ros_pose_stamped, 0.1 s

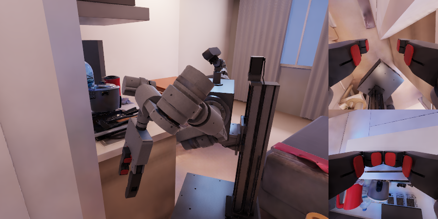R 578 -512 80, 58 58 -57, -71 71 0, 1. L 393 439 151, 28 2 -96, 63 -76 17, 106. Base. Head -13 40. Camera 7 1058 753, 30 -89 -34, -95 -32 0
right_pose: {position: {x: 0.5780, y: -0.5120, z: 0.0795}, orientation: {x: -0.338, y: 0.818, z: 0.179, w: 0.429}}
right_gripper: {position: 0.0013}
left_pose: {position: {x: 0.3933, y: 0.4388, z: 0.1505}, orientation: {x: 0.929, y: 0.343, z: 0.135, w: 0.040}}
left_gripper: {position: 0.1060}
base: {forward: 0.0000, left: 0.0000, turn_left: 0.000}
head: {pan: -0.221, tilt: 0.700}

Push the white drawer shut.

right_pose: {position: {x: 0.5968, y: -0.4851, z: 0.0798}, orientation: {x: -0.338, y: 0.818, z: 0.179, w: 0.428}}
right_gripper: {position: 0.0000}
left_pose: {position: {x: 0.3931, y: 0.4390, z: 0.1505}, orientation: {x: 0.929, y: 0.343, z: 0.135, w: 0.040}}
head: {pan: -0.219, tilt: 0.698}
